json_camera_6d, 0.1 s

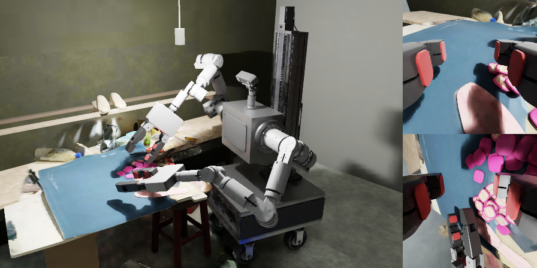R -327 110 1847, -59 81 -5, 65 51 56, 106. L -352 222 1693, -84 12 52, 46 -33 82, 106. Base. Camera 855, 0 -94 -34
{"right": {"position": [-0.327, 0.110, 1.847], "rotation": [-0.478, -0.301, 0.825, 0.653, 0.507, 0.563], "gripper": 0.106}, "left": {"position": [-0.352, 0.222, 1.693], "rotation": [-0.268, -0.937, -0.224, 0.463, -0.329, 0.823], "gripper": 0.106}, "base": [0.000, 0.000, 0.000]}

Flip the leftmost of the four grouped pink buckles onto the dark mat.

{"right": {"position": [-0.329, 0.112, 1.844], "rotation": [-0.478, -0.298, 0.826, 0.653, 0.508, 0.561], "gripper": 0.106}, "left": {"position": [-0.355, 0.221, 1.694], "rotation": [-0.256, -0.941, -0.221, 0.469, -0.320, 0.823], "gripper": 0.106}, "base": [0.000, 0.000, 0.000]}
